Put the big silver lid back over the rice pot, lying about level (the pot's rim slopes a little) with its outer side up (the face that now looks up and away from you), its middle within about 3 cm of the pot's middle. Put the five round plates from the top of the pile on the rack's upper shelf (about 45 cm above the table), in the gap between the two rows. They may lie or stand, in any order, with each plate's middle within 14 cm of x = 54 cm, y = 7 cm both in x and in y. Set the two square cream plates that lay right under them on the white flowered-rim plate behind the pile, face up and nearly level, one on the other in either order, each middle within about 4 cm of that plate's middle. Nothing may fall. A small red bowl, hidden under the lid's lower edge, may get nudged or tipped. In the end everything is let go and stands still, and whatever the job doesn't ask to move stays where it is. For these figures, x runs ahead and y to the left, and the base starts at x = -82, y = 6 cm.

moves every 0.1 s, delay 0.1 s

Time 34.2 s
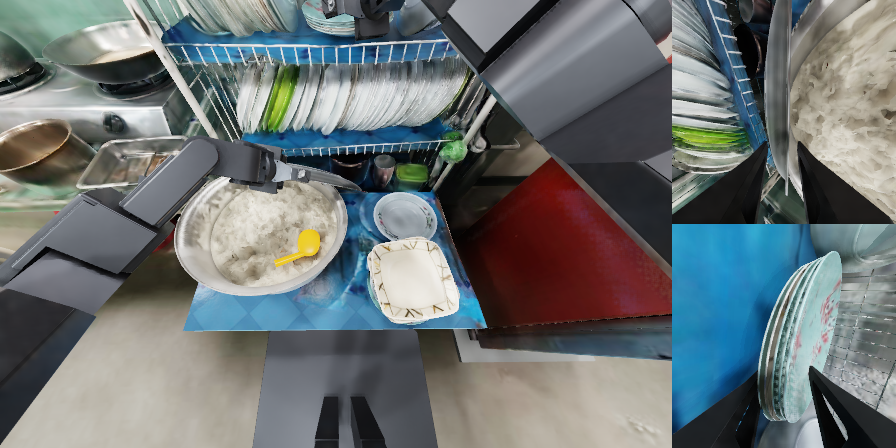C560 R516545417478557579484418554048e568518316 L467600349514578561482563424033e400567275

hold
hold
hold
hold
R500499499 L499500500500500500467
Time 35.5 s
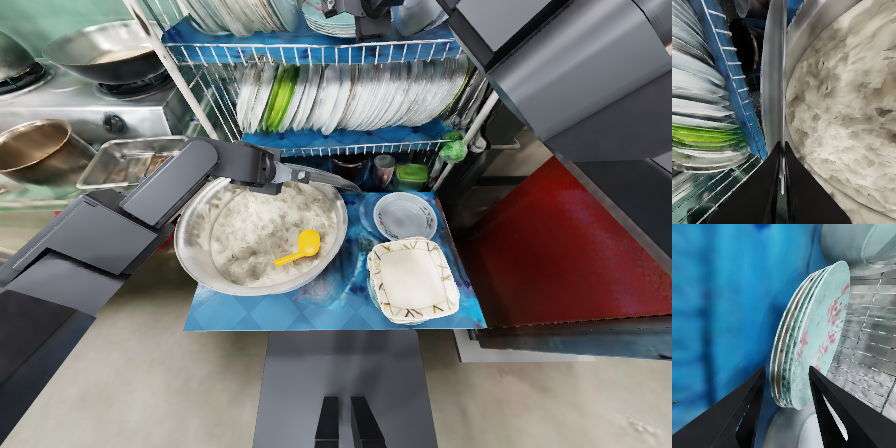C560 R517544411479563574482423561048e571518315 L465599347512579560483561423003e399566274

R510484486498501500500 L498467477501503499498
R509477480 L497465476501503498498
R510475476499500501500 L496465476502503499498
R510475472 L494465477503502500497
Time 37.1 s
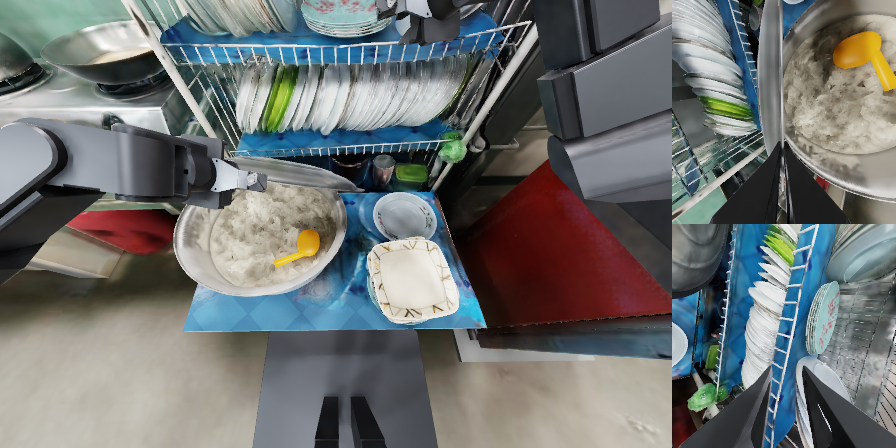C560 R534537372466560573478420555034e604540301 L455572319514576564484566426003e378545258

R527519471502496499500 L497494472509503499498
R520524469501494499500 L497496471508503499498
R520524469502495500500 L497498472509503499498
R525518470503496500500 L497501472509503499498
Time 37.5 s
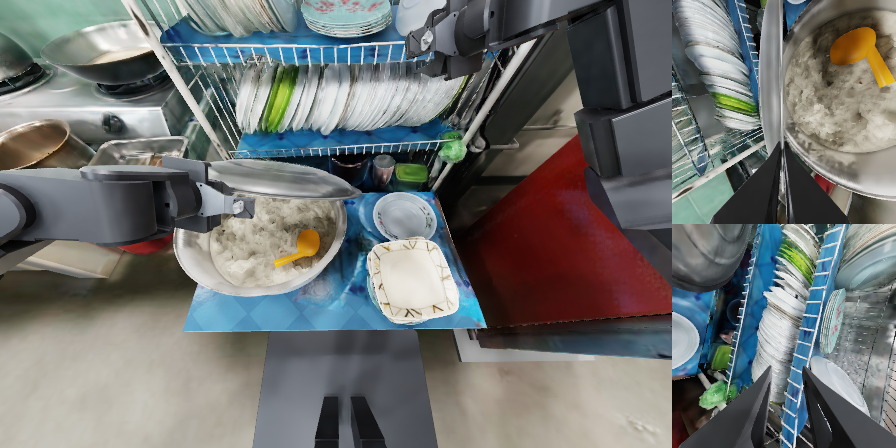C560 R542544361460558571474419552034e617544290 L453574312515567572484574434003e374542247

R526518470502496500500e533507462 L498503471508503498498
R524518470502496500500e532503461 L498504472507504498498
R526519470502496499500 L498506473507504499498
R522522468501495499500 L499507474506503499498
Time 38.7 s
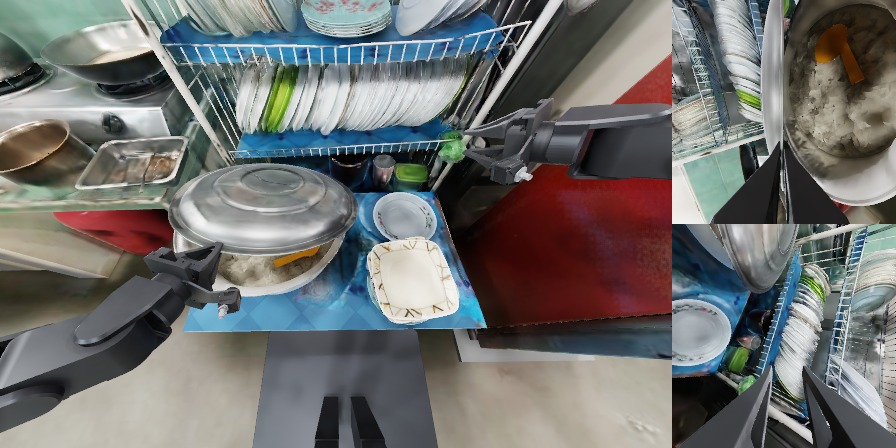C560 R566565327442548565469412537034e645540242 L446589290522540589486591462003e369534227

R518526470499496499500 L497513489505500498498
R517526471500497499500 L497513489505500499498
R518529473500498498500 L497512490505500498498
R515531471499497499500 L497511490505501499498
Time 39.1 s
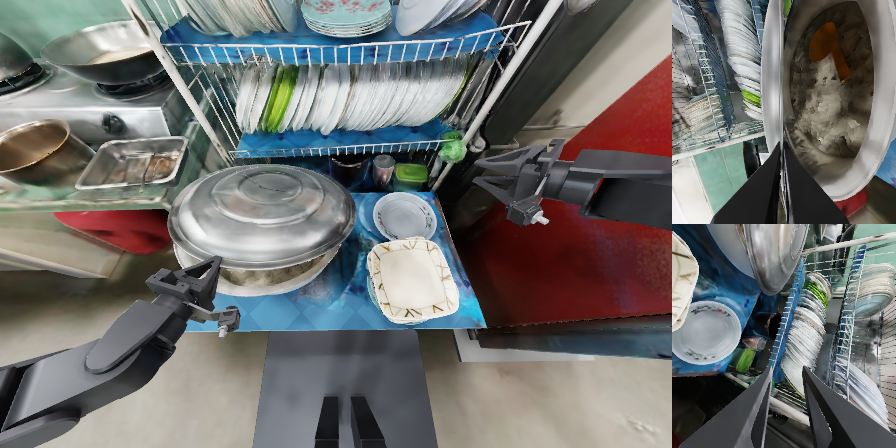C560 R571574317438545564469411533034e649530231 L445594286523533592487594469003e370537225

R515531472498498499500 L497511490504501499498
R517532473498498498500 L498510490504500498498
R518533475499498498500 L498510490504500499498
R518537473498498499500 L498509490504500499498
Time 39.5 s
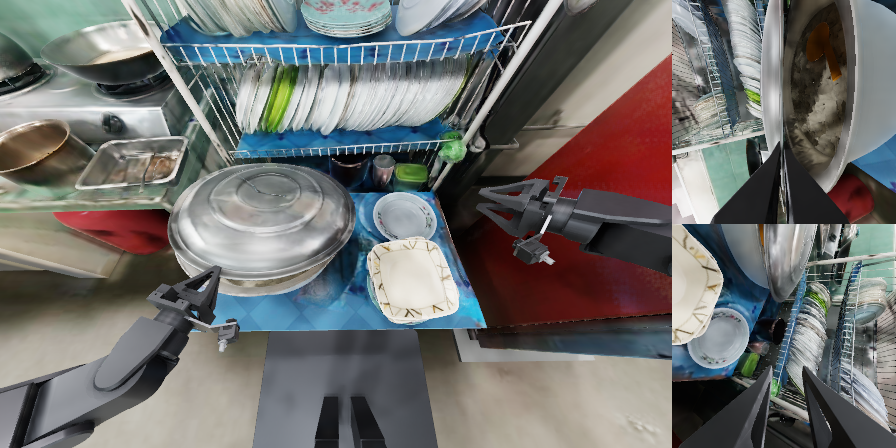C560 R574582308434541563469409528034e650522229 L443598282524527593488596476003e371541222

R518538471497498499500 L498508490504500499498
R519537472497499498500 L498507490503500499498
R519536472497498498500 L498506492503500499498
R518535472498498499500 L498505492
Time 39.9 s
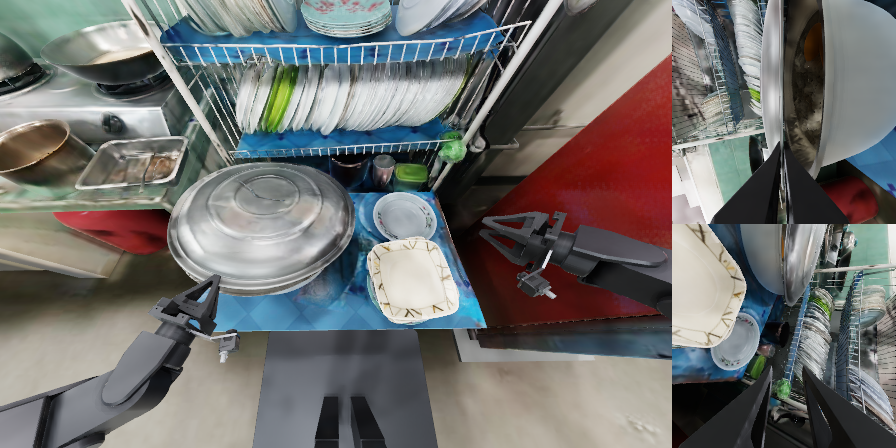C560 R578591300431540561470408526034e650520229 L442601279524522594489597480003e372543220

R519537472498498498500 L499506492502501499498
R518537471497498499500 L499506492502501499498
R516536472498499500500 L500505493
R515537471498499500500 L500504495502500499498
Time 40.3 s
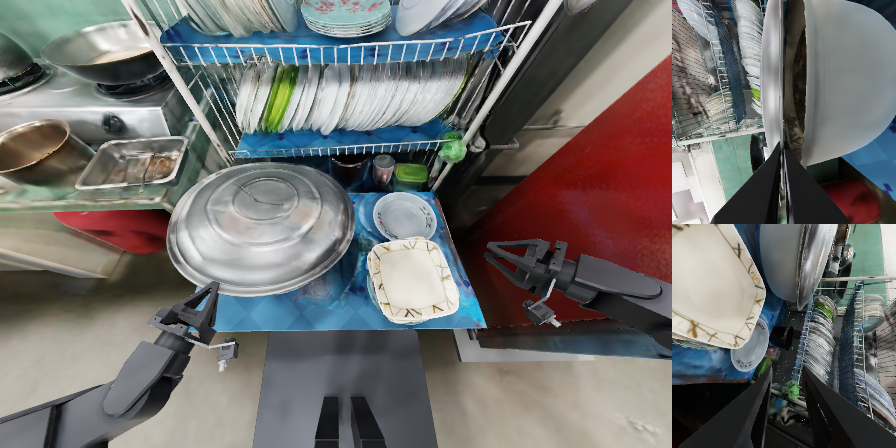C560 R584602290429539559469408523034e650524228 L442603277525519595490598483003e372545218

R515537471498499500500 L500505496
R516537471499499499500 L501505497502500499498
R515534474498499500500e496523481 L500504498
R513535474498499500500e495526479 L500504498502500499498
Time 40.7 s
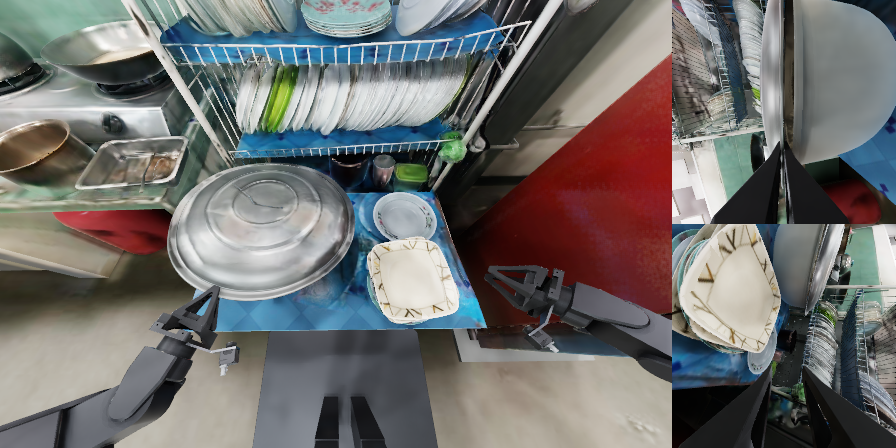C560 R588614280426538555470407523034e649532223 L441605275525517595490598485003e373547216

R513533477501500500500 L501504499
R512528483 L501503499
R513530481499501499500 L501501500501501499498
R510528480500499500500 L501501501
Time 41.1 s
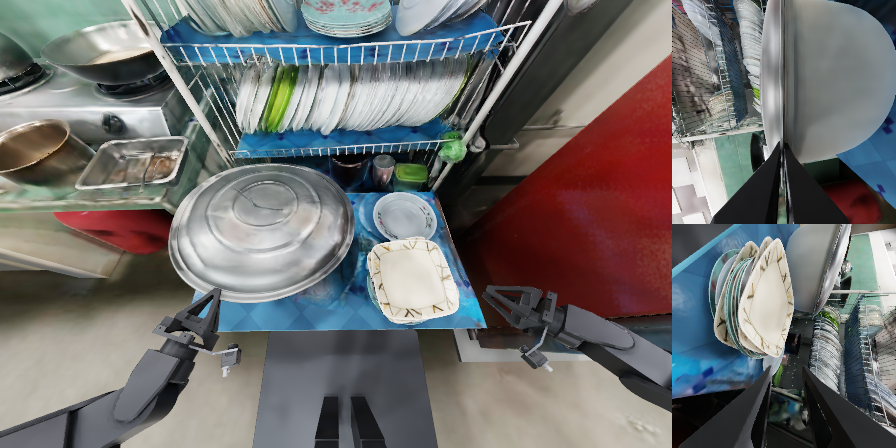C560 R591623274424534556472406519034e646542217 L441607275525516596491599486003e374549215

R509530480
R507521486498501500500 L502500501
R506514491
R506513492
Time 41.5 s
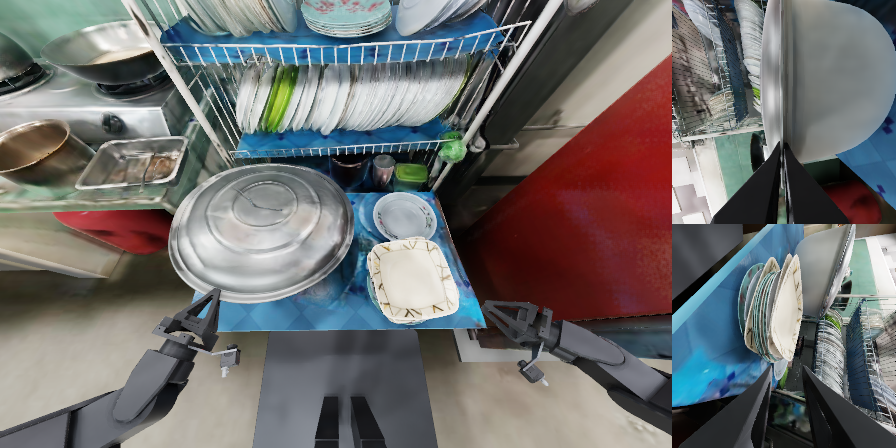C560 R593631269424534555472406519034e644549213 L441607275525515596491599486003e374549215

R504515491500500500500
R503514490
R504512493
R503508494
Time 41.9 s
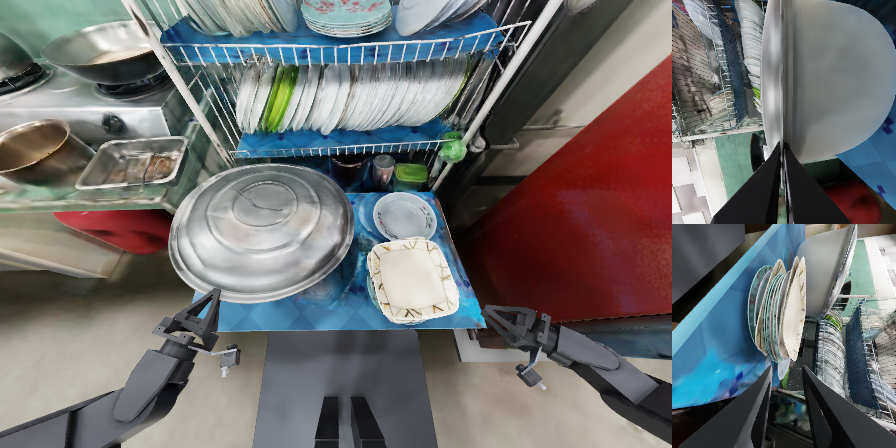C560 R594635266424533555473406519034e642552212 L441607275525515596491599487003e374549215

R502508494500499500500
R501508493
R503511493
R502508494
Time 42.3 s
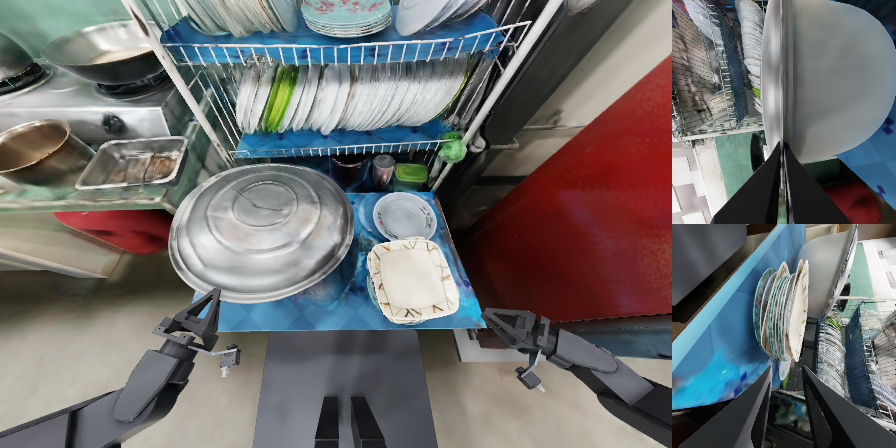C560 R594637265423532555473405518034e641554212 L441607275525515596491599487003e374549215

R502505497
R500502498
R500502498
R500502498
R500502497
R500502498
R499502498
R500501498
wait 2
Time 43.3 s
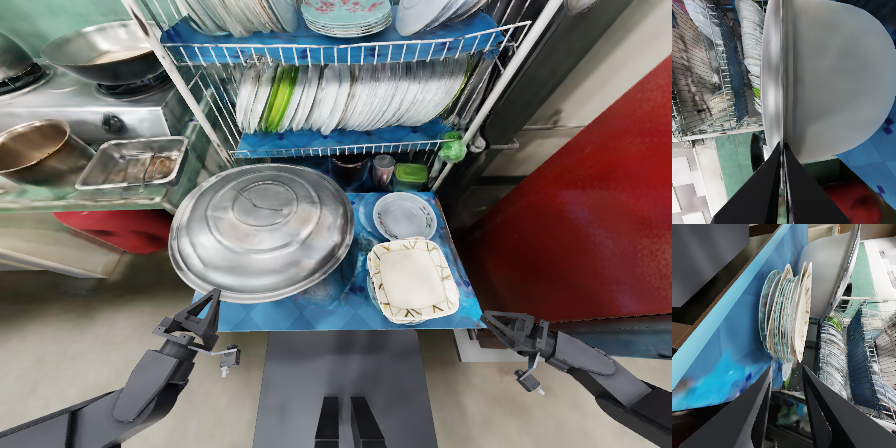C560 R595638264423533555473405518034e641555211 L441607275525515596491599487003e374549215

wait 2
R497500501 L502500499501500500522
R494500503 L502501499501500500522
R487501506 L501503499500500500528
R481501509 L500509498498500501516
R474499515 L499510495497500502511
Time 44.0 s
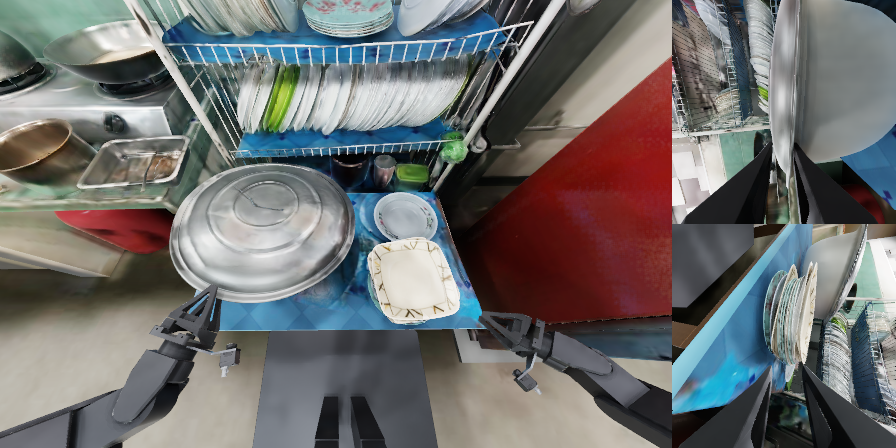C560 R592640265424535554471406520034e640556211 L441604275526510596495599491027e374549215

R471498516501500502500 L497513492497500503507
R473497516 L496512488497500503506
R475495514 L495513484496500503505
R481496512 L493512476495500503500
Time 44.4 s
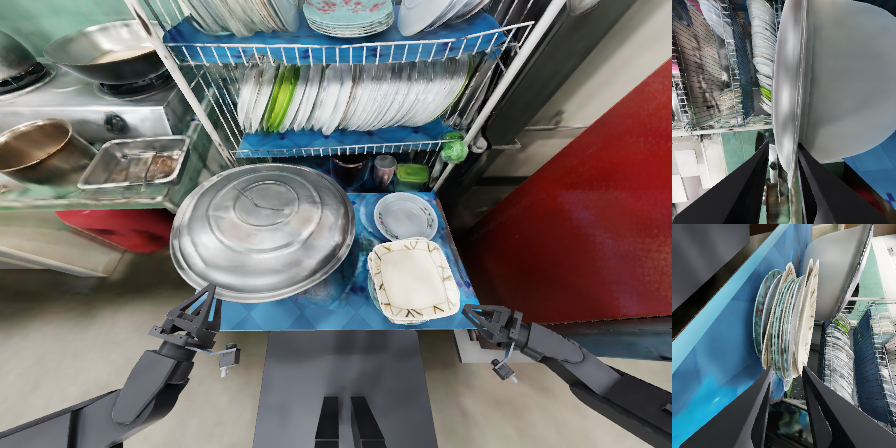C560 R583641270424535555472406521034e639559212 L441605273526511596493599491032e374549214

R485496510 L491512471495500503500
R490496507 L494501484
R493495506 L494499491
R494496504 L494498491
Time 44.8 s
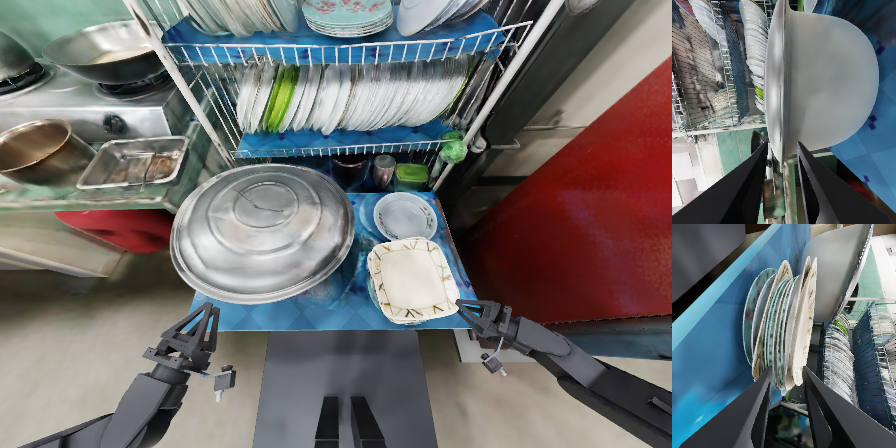C560 R581641272424535555472406520034e638561212 L440607266525513596494599488033e374548212

R495497505 L493499490
R495497505 L492499492
R495497504 L493499494
R496497503 L493499495
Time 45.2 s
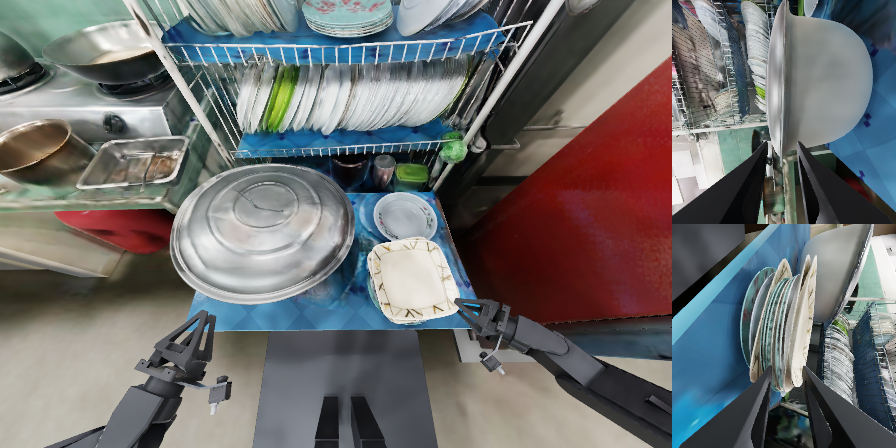C560 R580641272424534555472406520034e638561212 L439607262525514596494599487033e374547211

R496496503 L494498495
R496496503 L494498494
R496496503 L494498496
R498497502 L494499499
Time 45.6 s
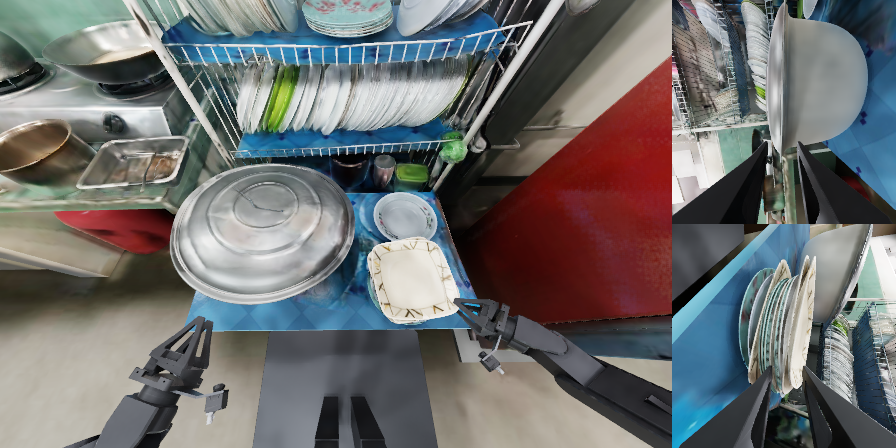C560 R579640273423534555473406520034e638561213 L439606260525514596494599487033e374547211

R499499501 L495499502
L496499502
L496498502
L496498502
L496498502
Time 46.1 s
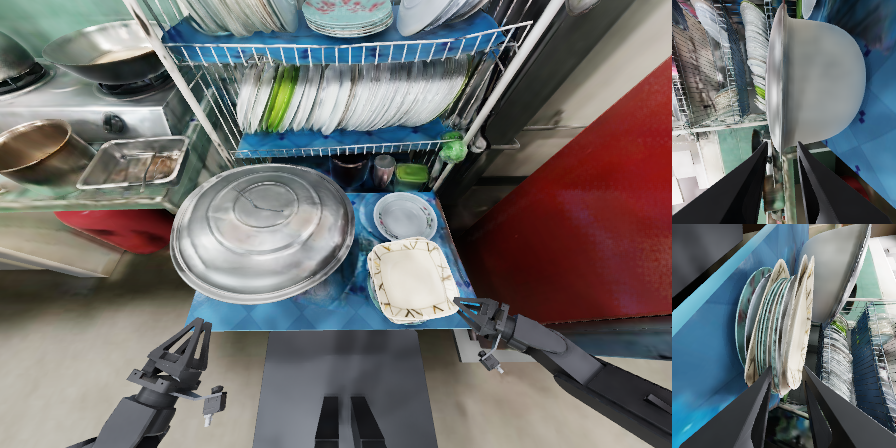C560 R579640273423534555473406519034e638561213 L438606260525515596493599487033e374546211

L498499502
hold
hold
hold
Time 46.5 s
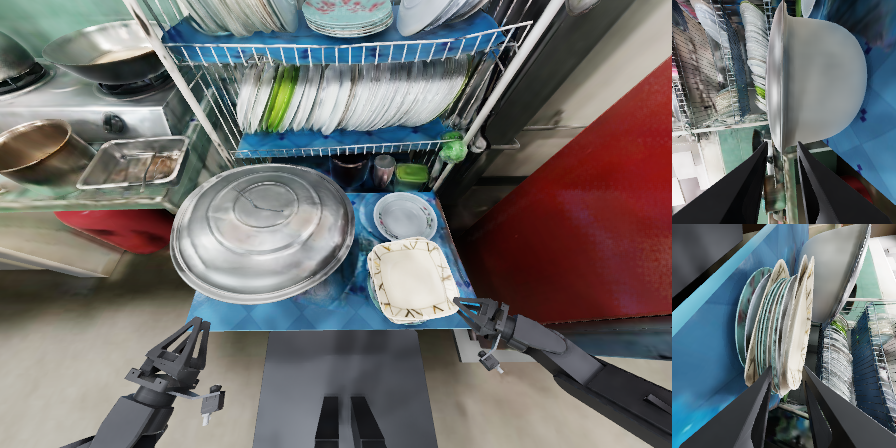C560 R579640273423534555473406519034e638561213 L438606260525514596492599487033e373546212

R500499501500500500477
R501499501500500500477
R502497500500500500487
R504496499
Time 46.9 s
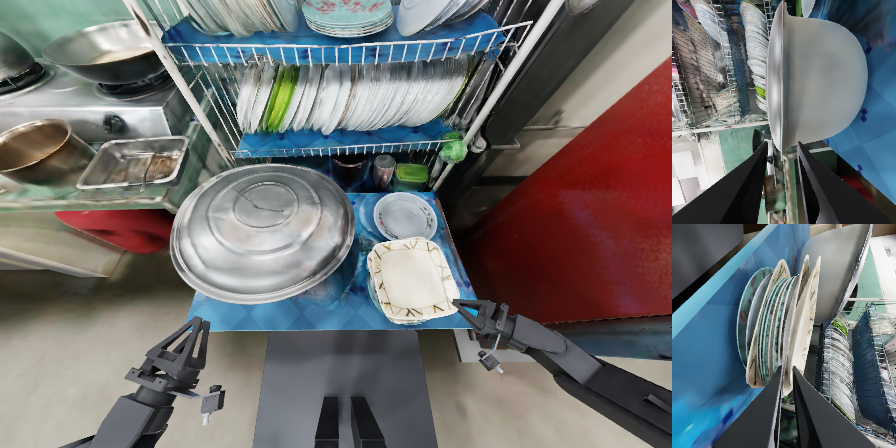C560 R579640273423534554472406520011e638561213 L438606260525514596492599487033e373546212

R506495497
R508495495
R510495495
R509497495
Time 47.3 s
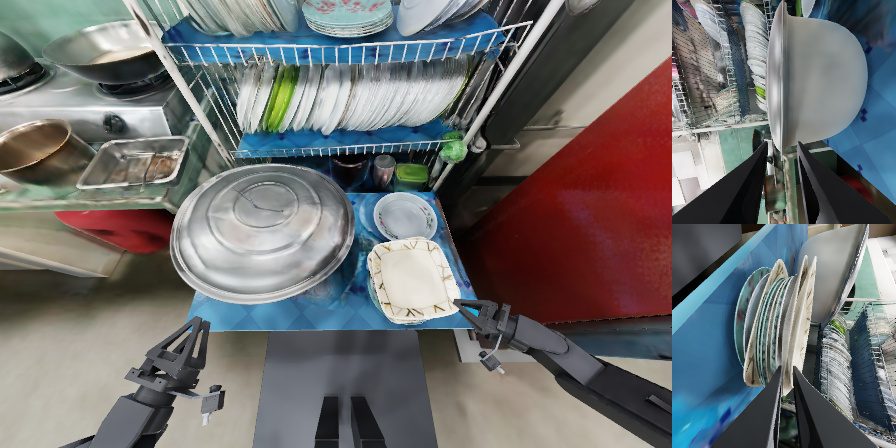C560 R580639272423533555473406519012e638561213 L438606260525514596492599487033e373546212

R509498496
R510498496
R510499496
R509499497
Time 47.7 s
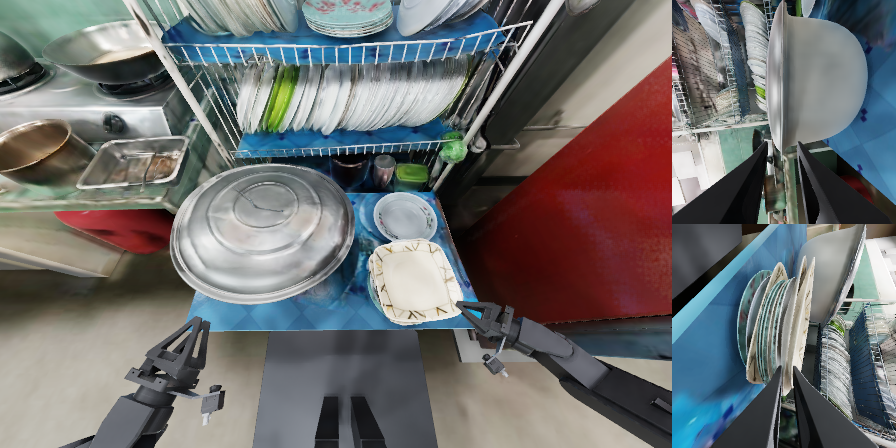C560 R581639271423533555473405519012e639560212 L438606260525514596492599487033e373546212

R507499498
R507499498
R507499498
R507499498
R505499499
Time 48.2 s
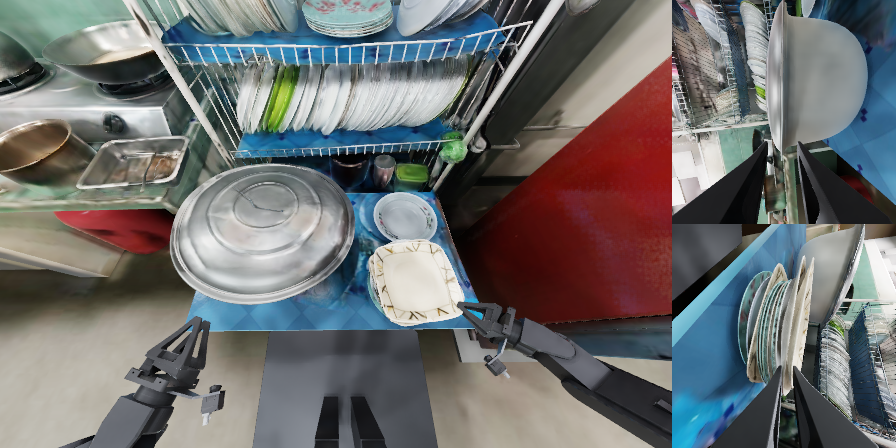C560 R581639270423533554473406519012e639559212 L438606260525514596492599487033e373546212

R503499500
R502499501
R502499501
R502500501
hold
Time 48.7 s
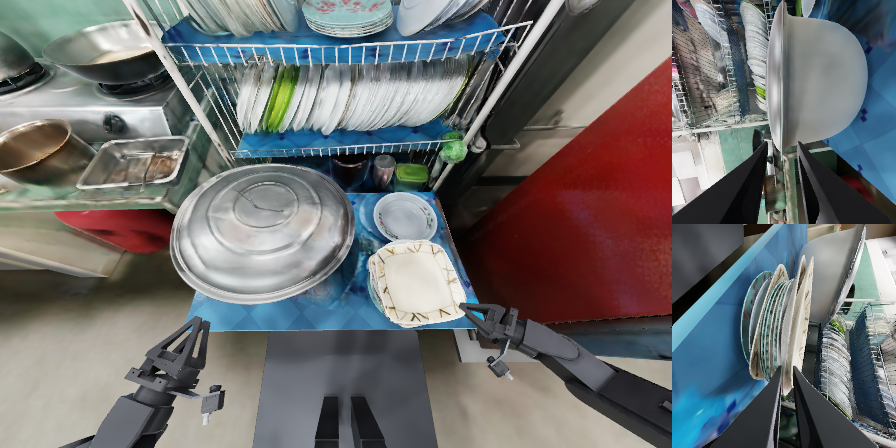C560 R582638270423533554473406519012e639559212 L438606260525514596492599487033e373546212

hold
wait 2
R498500502500500500528
R497501503500500500528
R494501504500500501517
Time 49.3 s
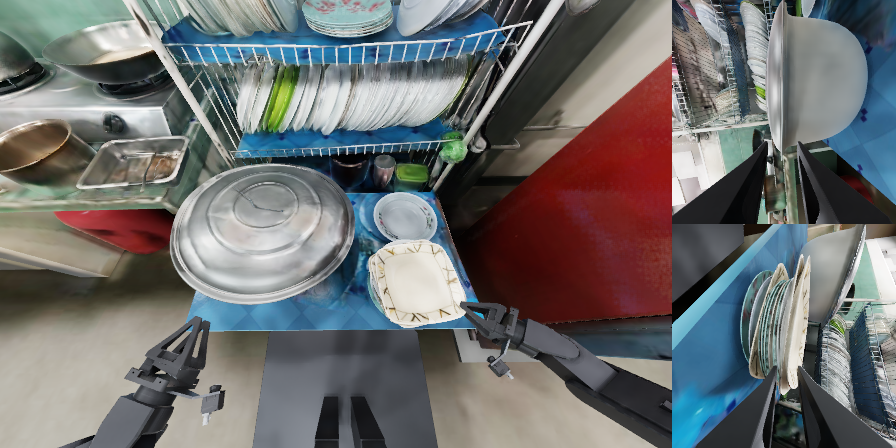C560 R582639270423534554473406520038e639559212 L438606260525514596492599487033e373546212

R492502505
R492501505
R490500506
R488501505
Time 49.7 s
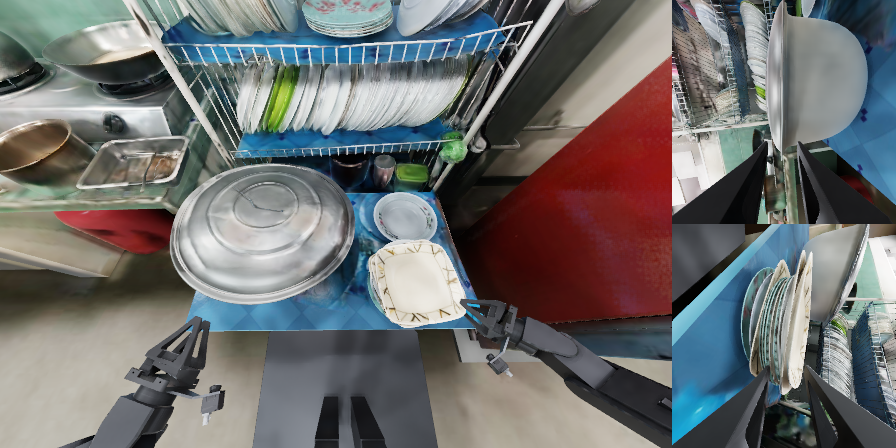C560 R583639271424535554472406521039e639559213 L438606260525514596492599487033e373546212

R487500505
R487499504
R489500502
R490500501
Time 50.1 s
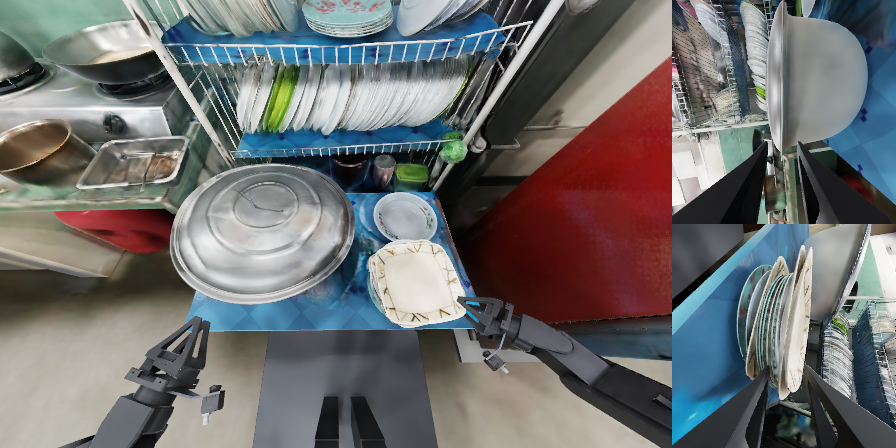C560 R581639273424534555472406520039e639560213 L438606260525514596492599487033e373546212

R491500501
R491500501
R491500501
R494500501
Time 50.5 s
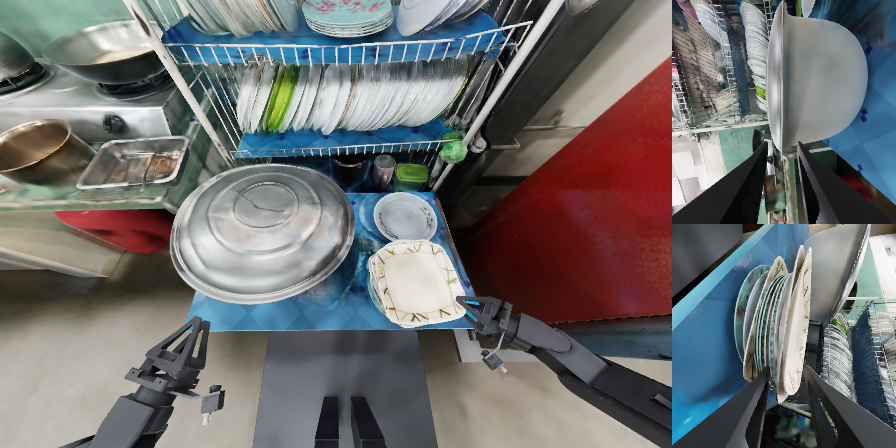C560 R580639274423533555473406520039e639560213 L438606260525514596492599487033e373546212

R497501499
R498501498
R499501499
hold
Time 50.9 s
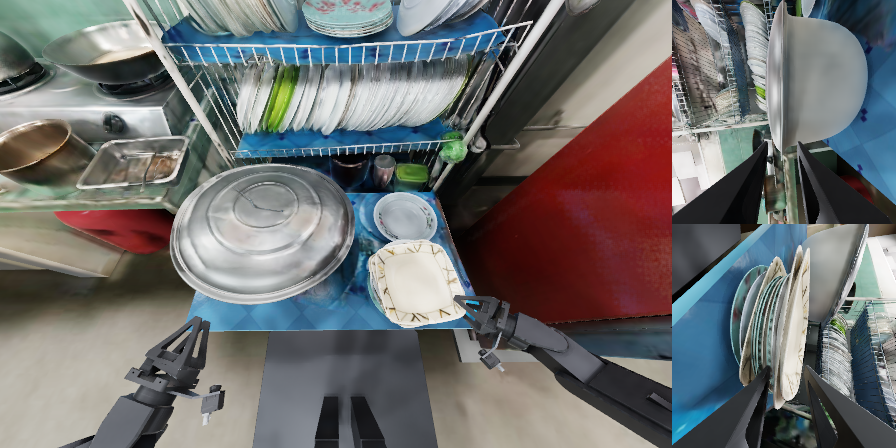C560 R579639273423533555473406520039e638561213 L438606260525514596492599487033e373546212

hold
hold
R500501499500499499461
R500501498501499499461
R500499498501500499475
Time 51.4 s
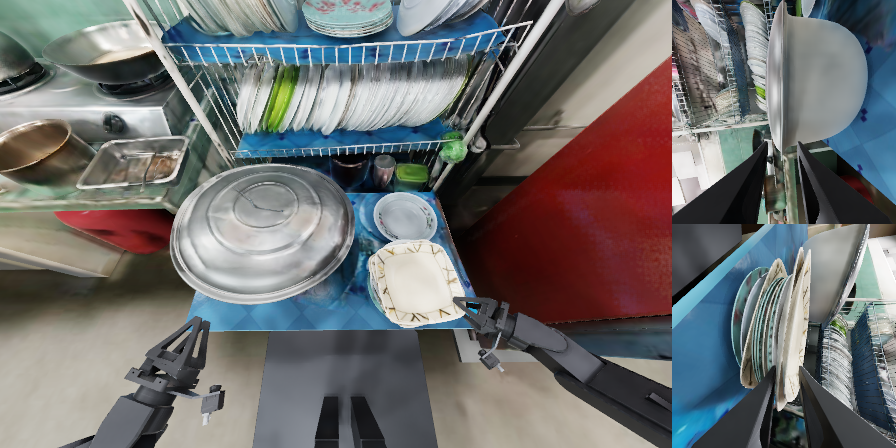C560 R579640273423534554472406519012e638561213 L438606260525514596492599487033e373546212

R500498500501500500488
R500491500500500500489
R500486500500500500489
R500475500
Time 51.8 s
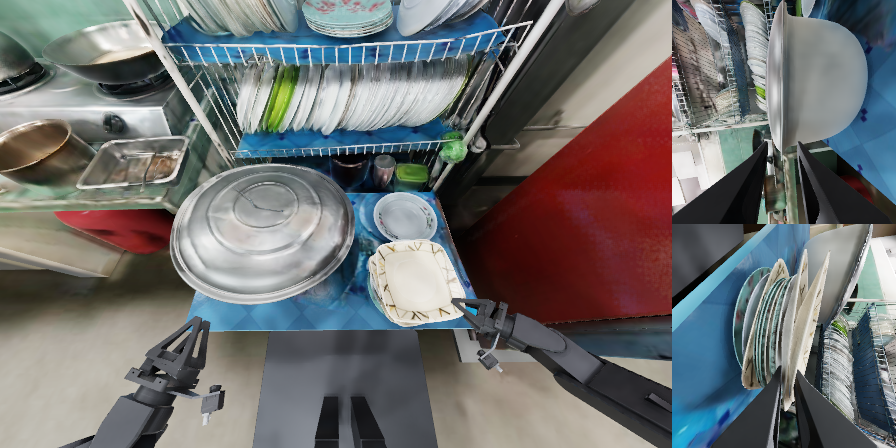C560 R578639273423535554472406520012e639559213 L438606260525514596492599487033e373546212

R502468499
R501467501
R499471504
R498481504
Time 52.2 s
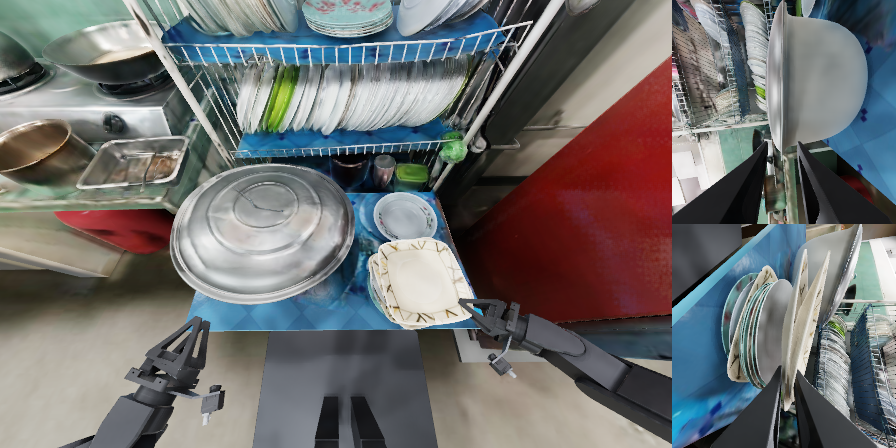C560 R578630272423535553471406521012e643552214 L438606260525514596492599487033e373546212

R499488503
R501493503
R502493504
R502493504
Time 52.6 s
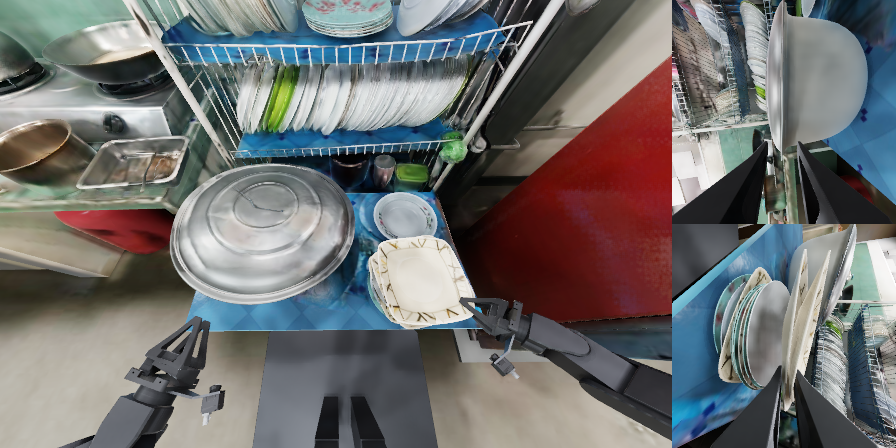C560 R578629272423535553471406520012e643551214 L438606260525514596492599487033e373546212

R501494503
R500496502
R500498501
hold
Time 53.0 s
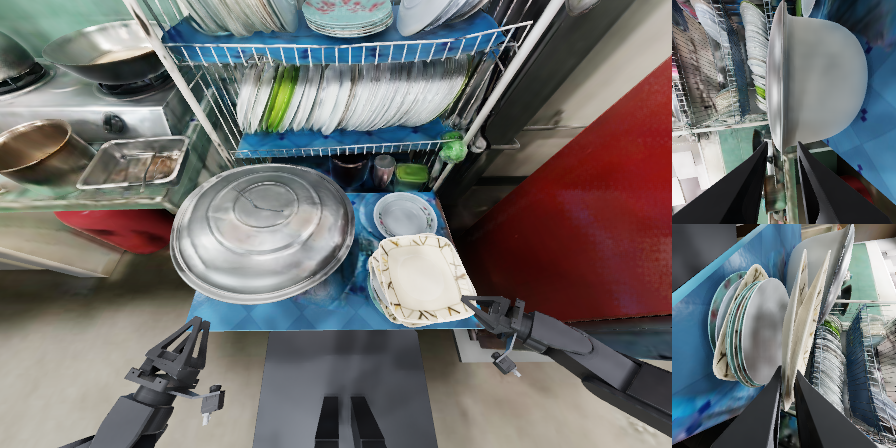C560 R578628273423534554472406519012e643550214 L438606260525514596492599487033e373546212

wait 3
R501500505
R502500511500501501490
R505501523501502500490
R508500538502503500490
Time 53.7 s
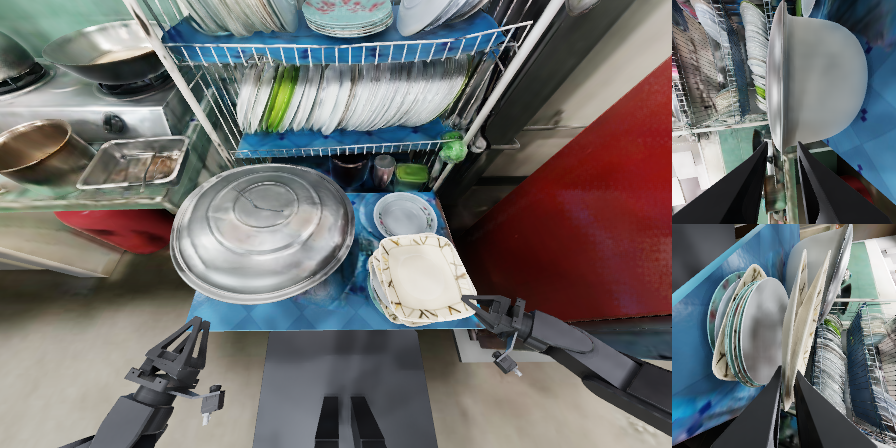C560 R580628277423535554473406521012e643551216 L438606260525514596492599487033e373546212

R509500545502504500490
R507501544502504500490
R506502537502504501490
R507501538502504501490
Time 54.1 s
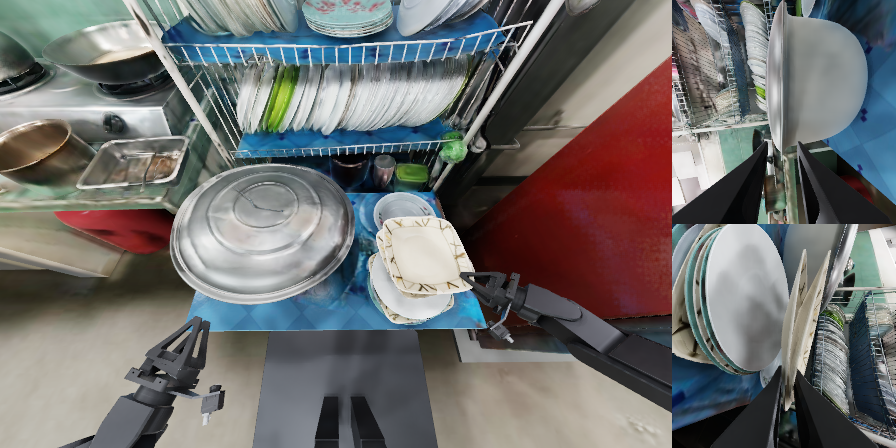C560 R582627290425533557474406521012e642554219 L438606260525514596492599487033e373546212

R508502540501504501490
R508501540502504500490
R508500540503504500490
R508501540502503501490
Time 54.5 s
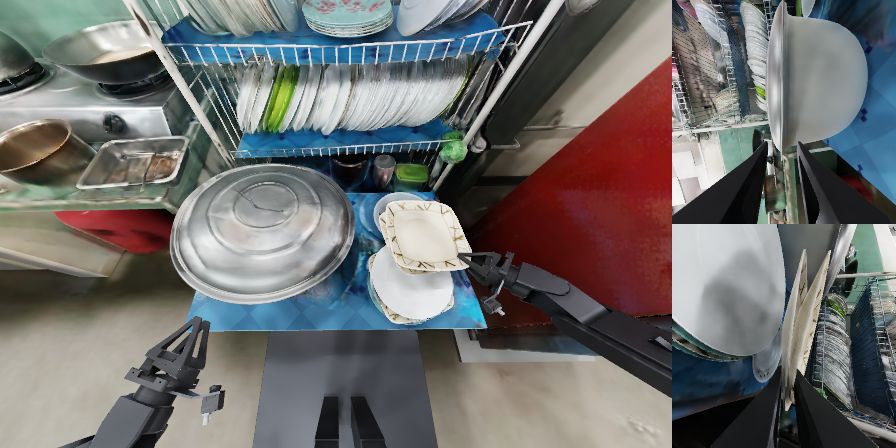C560 R585628303427533560475406521012e640559224 L438606260525514596492599487033e373546212

R507501540501504501490
R508502542502504501490
R508503541501503501490
R507505535501504500490
